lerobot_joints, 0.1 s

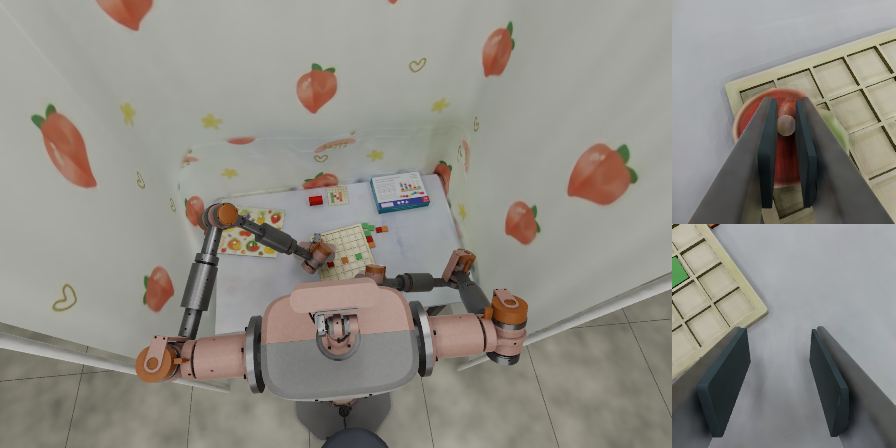R joints 141 -86 -160 -116 22 129 100, 301 -169 54, 48 -21 -85, -41 -91 -1, 34. L joints -10 104 44 -96 132 -58 55, 468 43 34, 64 -11 -76, -17 -99 -1, 9. Camera -141 5 1346, 46 -2 -89, -8 -100 -2
{"right_j1.pos": 140.7, "right_j2.pos": -85.6, "right_j3.pos": -160.5, "right_j4.pos": -116.3, "right_j5.pos": 22.0, "right_j6.pos": 129.5, "right_j7.pos": 100.4, "right_grip.pos": 43, "left_j1.pos": -9.5, "left_j2.pos": 103.9, "left_j3.pos": 43.9, "left_j4.pos": -96.0, "left_j5.pos": 132.1, "left_j6.pos": -58.2, "left_j7.pos": 54.6, "left_grip.pos": 12}

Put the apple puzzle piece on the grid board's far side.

{"right_j1.pos": 140.7, "right_j2.pos": -85.6, "right_j3.pos": -160.5, "right_j4.pos": -116.3, "right_j5.pos": 22.0, "right_j6.pos": 129.5, "right_j7.pos": 100.4, "right_grip.pos": 43, "left_j1.pos": -8.8, "left_j2.pos": 104.3, "left_j3.pos": 44.0, "left_j4.pos": -95.3, "left_j5.pos": 132.3, "left_j6.pos": -58.6, "left_j7.pos": 54.3, "left_grip.pos": 5}
